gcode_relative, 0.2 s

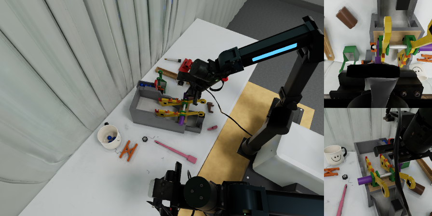R 381 -42 180, 46 16 -87, -34 94 -1, 11. L 261 381 281, 77 36 -52, -43 90 0, 44. Camera 192 420 874, 30 -42 -86, -83 -56 -1

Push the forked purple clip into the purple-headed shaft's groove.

T1 G91 G1 X-0.6 Y0.0 Z-5.4 A0.0 B0.0 C0.0 S0.0
T2 G91 G1 X0.0 Y0.0 Z0.0 A0.0 B0.0 C0.0 S45.0
